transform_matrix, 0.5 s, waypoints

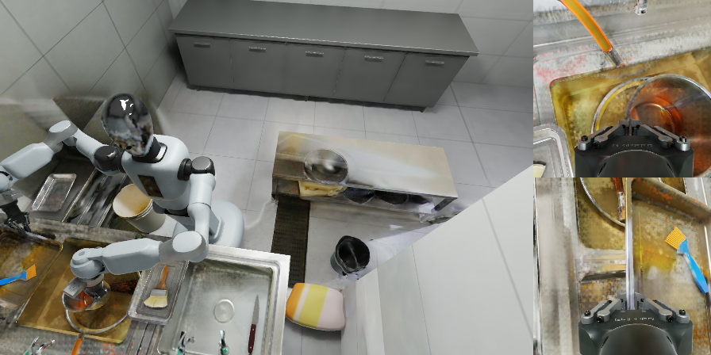R 328 -612 87, 54 23 -81, 84 -10 53, 13. L 545 -135 106, 33 -28 -90, -32 -93 17, 4. Camera 583 585 1266, -54 -8 -84, -14 99 0
right matrix: -0.038 0.844 0.535 0.328 0.967 -0.104 0.232 -0.612 0.251 0.526 -0.812 0.087; gripper: 0.013
left matrix: 0.888 -0.319 0.333 0.545 -0.230 -0.932 -0.280 -0.135 0.399 0.172 -0.900 0.106; gripper: 0.004

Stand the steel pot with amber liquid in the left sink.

right matrix: -0.038 0.844 0.536 0.328 0.967 -0.104 0.232 -0.612 0.251 0.527 -0.812 0.087; gripper: 0.000
left matrix: 0.791 -0.547 0.274 0.510 -0.438 -0.819 -0.370 -0.005 0.427 0.172 -0.888 0.167; gripper: 0.000
